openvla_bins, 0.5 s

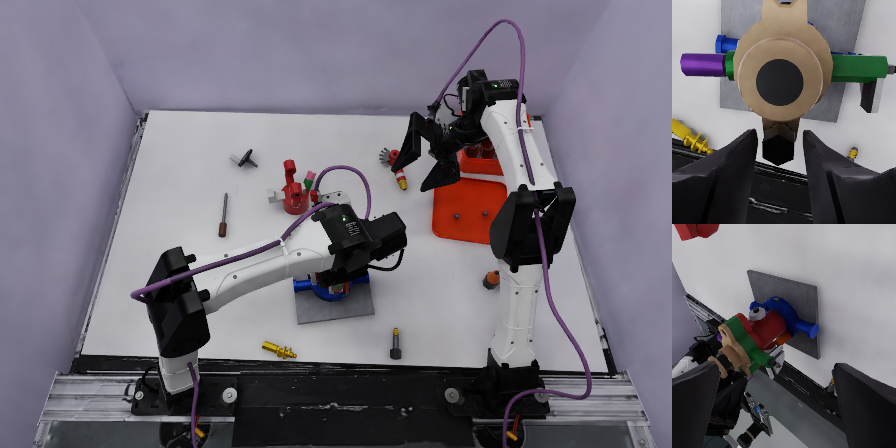R 158 -103 956, -66 35 67, 75 39 54, 81. L 0 90 878, -16 3 99, 96 -24 16, 33. Camera 965, 0 -51 -86

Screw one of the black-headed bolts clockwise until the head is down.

128 128 128 128 128 128 240 128 128 128 128 128 128 93
